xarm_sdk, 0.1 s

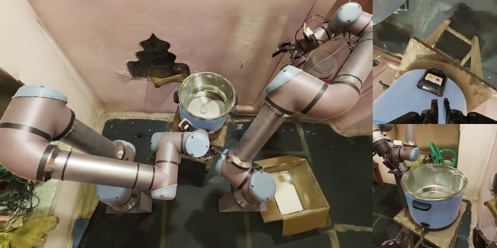R 557 -441 349, -20 78 -59, 97 25 0, 87. L 250 -68 205, 53 -13 -84, -20 94 -27, 10. Camera -141 18 1049, 46 -2 -89, -2 -100 1
right.set_servo_cartesian([556.9, -440.6, 349.0, -179.8, -54.1, 104.3])
right.set_gripper_position(846)
left.set_servo_cartesian([250.0, -67.8, 204.9, -161.9, 28.5, -159.0])
left.set_gripper_position(97)

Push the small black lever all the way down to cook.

right.set_servo_cartesian([556.9, -440.6, 348.8, -179.9, -54.1, 104.4])
right.set_gripper_position(850)
left.set_servo_cartesian([262.9, -86.0, 157.0, -167.1, 37.6, -175.2])
left.set_gripper_position(4)
